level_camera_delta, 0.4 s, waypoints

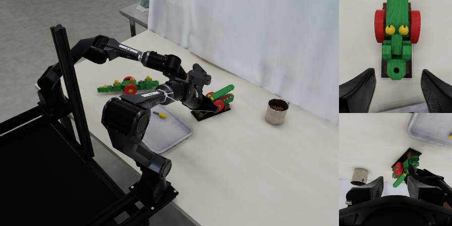R 110 781 892, 36 76 54, -83 0 55, 44. L 107 871 1030, 45 87 21, 44 0 -90, 58. Camera 967, 0 68 74, 100 0 0

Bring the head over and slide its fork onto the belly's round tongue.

R500500500500500500501 L521538513501500499501
